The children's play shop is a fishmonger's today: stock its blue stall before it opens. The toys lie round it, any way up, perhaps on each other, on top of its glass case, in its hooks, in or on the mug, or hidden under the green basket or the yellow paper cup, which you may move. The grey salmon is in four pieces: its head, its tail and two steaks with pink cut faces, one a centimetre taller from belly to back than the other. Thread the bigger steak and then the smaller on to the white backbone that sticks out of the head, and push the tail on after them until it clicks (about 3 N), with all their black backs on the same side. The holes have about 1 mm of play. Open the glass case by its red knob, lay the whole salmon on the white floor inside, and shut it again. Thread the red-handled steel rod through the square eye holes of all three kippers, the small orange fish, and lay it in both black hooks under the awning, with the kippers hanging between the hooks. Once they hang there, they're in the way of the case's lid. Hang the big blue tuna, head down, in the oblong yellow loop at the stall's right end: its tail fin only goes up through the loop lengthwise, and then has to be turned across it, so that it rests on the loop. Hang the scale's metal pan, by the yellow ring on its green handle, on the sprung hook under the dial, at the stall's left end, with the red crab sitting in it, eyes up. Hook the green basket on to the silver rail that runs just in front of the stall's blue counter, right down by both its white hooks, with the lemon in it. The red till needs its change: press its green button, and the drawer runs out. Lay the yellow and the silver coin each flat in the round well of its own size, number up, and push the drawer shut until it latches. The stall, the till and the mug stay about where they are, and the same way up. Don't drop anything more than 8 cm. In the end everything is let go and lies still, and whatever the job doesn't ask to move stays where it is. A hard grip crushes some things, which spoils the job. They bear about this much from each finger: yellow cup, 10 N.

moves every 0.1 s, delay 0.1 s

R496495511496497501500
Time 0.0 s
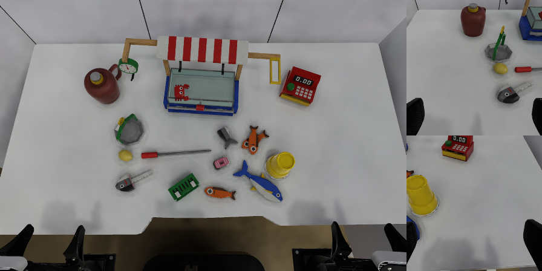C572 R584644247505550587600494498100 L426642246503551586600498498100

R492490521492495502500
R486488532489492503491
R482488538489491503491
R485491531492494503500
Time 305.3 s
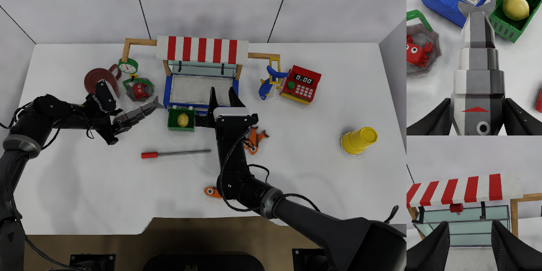C572 R515639321485508599598517513038 L448669315547584527549501413046

R533536474486491501500 L507497504504503501490
R534537474485491500500 L514494507507505502490
R533538474484491499500 L519491510509506503490
R533539474482492498500 L522490510510507503490
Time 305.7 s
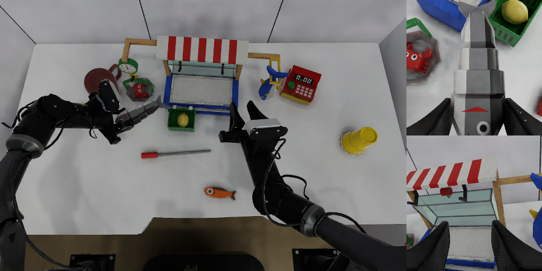C572 R527642313474516595595524522038 L452668317546583530546506411046

R534540473481492497500 L524489510511508504490
R533540473480493497500 L525490509512509504490
R534539471479494495500 L527490508513509504490
R535538470478495493500 L528491507514509504490
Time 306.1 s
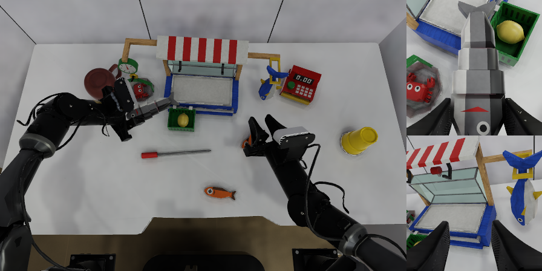C572 R538646306467528590593528526038 L460666320546582534536518409046

R533536472479496493500 L526491506513508504490
R533533471479499492500 L526492506513508504490
R535530470479501491500 L528494506513508504490
R534527472480502491500 L526495506512508504490
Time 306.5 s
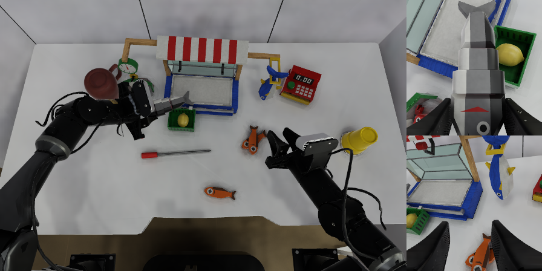C572 R549648298467543584594526524038 L470664322547578541526532409046

R534524471480504491500 L527497508512508503490
R534518471481506491500 L527499510512507503490
R534513473483508492500 L527498512513506503490
R524514480486506494500 L520496510510504502490
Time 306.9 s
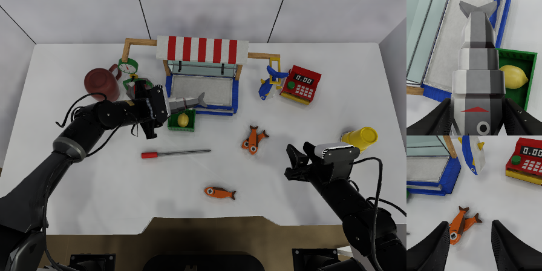C572 R560649289476557579597519516038 L479664324548575546516544412046

R519513483488506496500 L517496511508503501490
R516512484489506498500 L515497512507503501490
R515510485490506498500 L515498512507503501490
R513511486490505499500 L513498510507502501490
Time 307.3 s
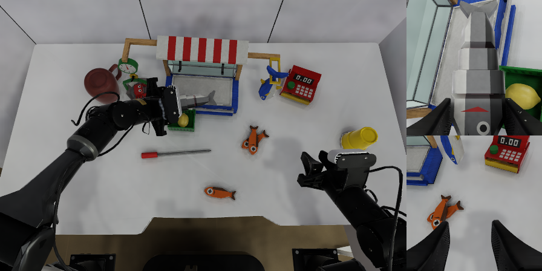C572 R566648285482562577598515511038 L484664327549573549512550414046

R510512488491504499500 L511498509506501501490
R508512490491503499500 L509497508505501500490
R506512491492503499500 L508497508505501500490
R506512492492503500500 L507497507505501500490
